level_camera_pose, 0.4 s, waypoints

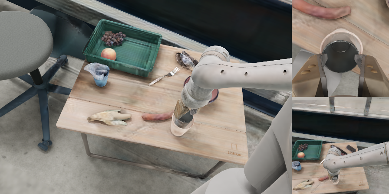R 235 727 430, 0 100 0, 94 0 35, 65. Camera 859, 10 82 56, 99 -12 0
R559682358500600500594500535065

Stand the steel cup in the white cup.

R559686357500600499593500536078
